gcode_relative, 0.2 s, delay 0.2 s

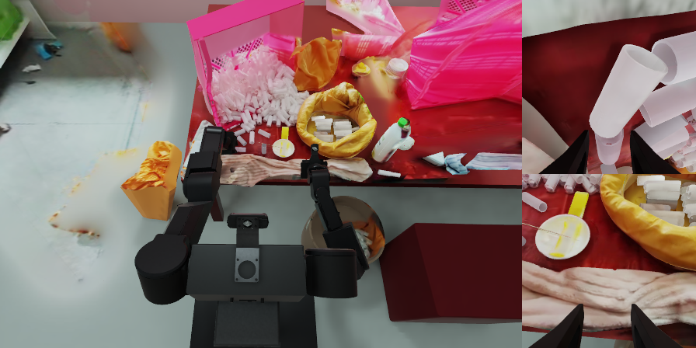R 501 -224 126, 76 6 -65, 8 -100 0, 38. L 636 98 22, 27 -39 -88, 95 -6 32, 32. Camera -144 -30 1198, 48 0 -88, 2 -100 0

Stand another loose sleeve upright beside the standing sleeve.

T1 G91 G1 X0.0 Y0.0 Z0.0 A0.0 B0.0 C0.0 S38.0
T2 G91 G1 X1.1 Y-0.5 Z0.1 A0.0 B0.0 C0.0 S24.9
